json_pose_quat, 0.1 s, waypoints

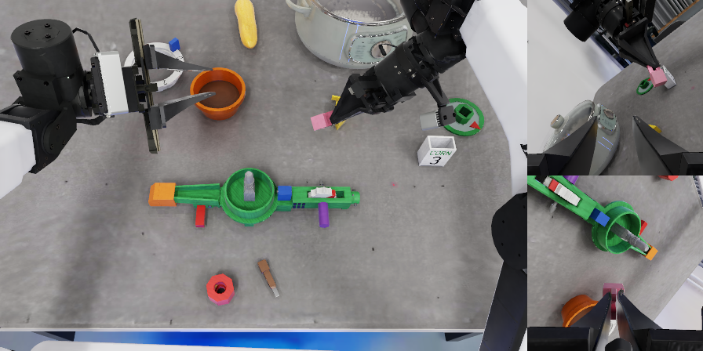R 373 -103 192, -14 64 -76, -54 59 60, 4. L 379 81 250, 27 -96 -11, -73 -12 -67, 28. Camera 4 -1 706, 46 0 -89, 3 -100 2
{"right": {"position": [0.373, -0.103, 0.192], "rotation": [0.034, -0.292, 0.891, 0.345], "gripper": 0.004}, "left": {"position": [0.379, 0.081, 0.250], "rotation": [0.183, 0.391, -0.636, 0.640], "gripper": 0.028}}

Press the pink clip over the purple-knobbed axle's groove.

{"right": {"position": [0.375, -0.085, 0.202], "rotation": [0.045, -0.301, 0.873, 0.381], "gripper": 0.000}, "left": {"position": [0.379, 0.082, 0.249], "rotation": [0.182, 0.393, -0.637, 0.638], "gripper": 0.029}}
